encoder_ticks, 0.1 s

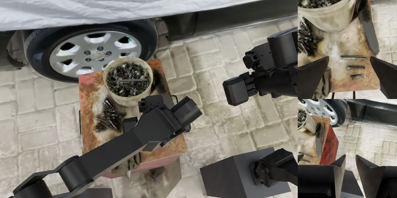R joints 13 60 65 -65 2 2, 242 -258 206, 49 9 -87, 18 -98 0, 20. L joints -65 106 77 -50 -21 -59, 214 -8 71, 40 -1 -92, -6 -100 -1, 85. Camera 32 48 759, 35 -8 -93, -21 -98 0
2200,2733,2783,1313,2067,2073,20,1310,3250,2921,1478,1809,1371,85

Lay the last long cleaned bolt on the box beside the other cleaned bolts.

2200,2733,2783,1313,2067,2073,20,1356,3114,2850,1445,1807,1435,86
